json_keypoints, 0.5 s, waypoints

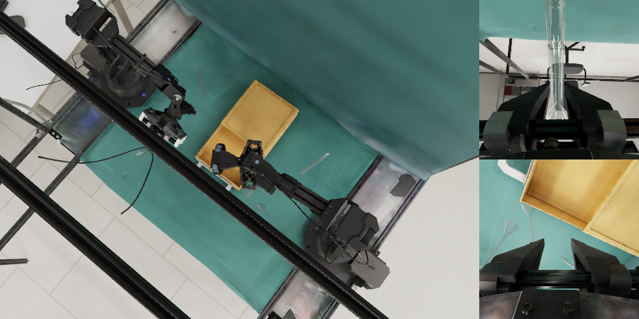R 11 -100 176, 12 4 -99, 84 52 13, 36. L -132 194 179, -74 0 -68, 3 -100 -4, 16. Camera -223 -231 1509, 17 13 -98, 63 -78 0
{"right": {"points": [-3.7, -105.0, 294.5, -12.7, -114.7, 172.0, 34.8, -85.4, 179.1]}, "left": {"points": [-44.0, 193.6, 260.3, -131.8, 176.1, 178.4, -133.0, 211.9, 179.9]}}

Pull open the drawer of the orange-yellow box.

{"right": {"points": [140.1, -203.4, 244.8, 128.6, -224.0, 123.9, 162.0, -179.6, 126.0]}, "left": {"points": [57.1, 63.1, 272.0, -32.1, 58.3, 191.3, -32.7, 78.2, 193.3]}}
